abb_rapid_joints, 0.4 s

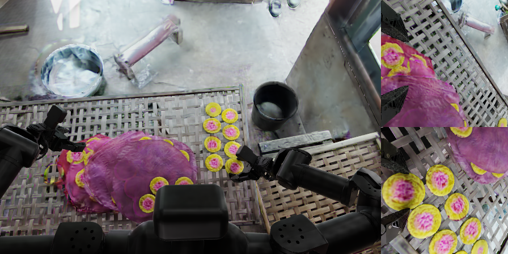R joints -58 -69 98 -117 -55 27 3, 331 -181 13, 23 47 -85, 86 -50 -4, 71. L joints -73 93 -83 -107 59 45 -29, 410 461 160, 34 -24 -91, -57 -82 0, 87. Camera 31 -18 1283, 36 2 -93, 1 -100 -2
T_ROB_R: MoveAbsJ [-57.6,-69.1,98.0,-116.6,-55.4,27.4,3.0], vmax, fine, tool0;
T_ROB_R: g_MoveTo 71.1;
T_ROB_L: MoveAbsJ [-72.9,93.1,-83.5,-106.5,59.4,45.3,-28.7], vmax, fine, tool0;
T_ROB_L: g_MoveTo 87.4;

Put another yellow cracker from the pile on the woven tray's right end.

T_ROB_R: MoveAbsJ [-56.8,-68.4,98.4,-114.9,-54.8,26.2,4.0], vmax, fine, tool0;
T_ROB_R: g_MoveTo 82.4;
T_ROB_L: g_MoveTo 87.6;
